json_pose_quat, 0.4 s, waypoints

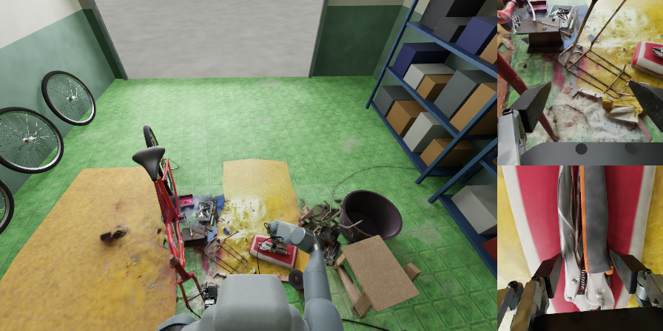R 534 -163 66, -1 1 -100, -95 31 1, 60. L 279 190 266, 81 7 -58, 9 -100 0, 89. Camera -42 2 1548, 67 0 -74, -1 -100 -1
{"right": {"position": [0.534, -0.163, 0.066], "rotation": [0.002, 0.589, -0.808, -0.005], "gripper": 0.060}, "left": {"position": [0.279, 0.190, 0.266], "rotation": [0.020, -0.887, -0.038, -0.460], "gripper": 0.089}}

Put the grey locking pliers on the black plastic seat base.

{"right": {"position": [0.537, -0.163, 0.062], "rotation": [0.000, 0.589, -0.808, -0.004], "gripper": 0.025}, "left": {"position": [0.279, 0.191, 0.265], "gripper": 0.090}}
